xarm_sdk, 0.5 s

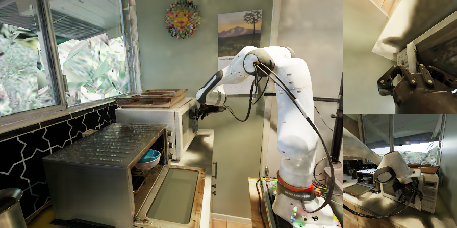R 489 -498 162, 42 -37 -83, 68 73 2, 41. Camera 220 762 499, 36 -91 -23, -93 -36 -4
arm.set_servo_cartesian([489.3, -497.6, 162.4, 178.7, 33.6, 136.3])
arm.set_gripper_position(390)

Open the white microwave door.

arm.set_servo_cartesian([372.4, -467.1, 167.5, 180.0, 33.0, 122.7])
arm.set_gripper_position(383)
